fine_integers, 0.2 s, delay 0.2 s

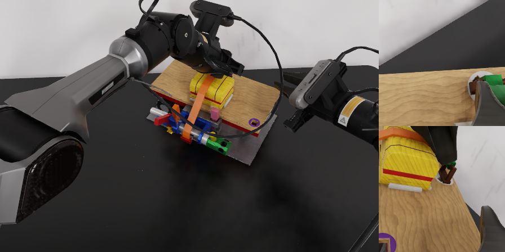R 447 -150 150, 79 56 -24, 60 -66 45, 16. L 520 -38 130, 51 -43 -74, -59 -81 7, 23. Camera 14 19 567, 62 2 -78, -1 -100 -3
44743,-15018,15044,-20626,-12521,-18792,1641,52040,-3800,13045,25749,-7991,9479,2261

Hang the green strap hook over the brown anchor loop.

44745,-15008,15060,-20634,-12550,-18773,1668,51991,-3829,13043,25746,-8038,9482,3532
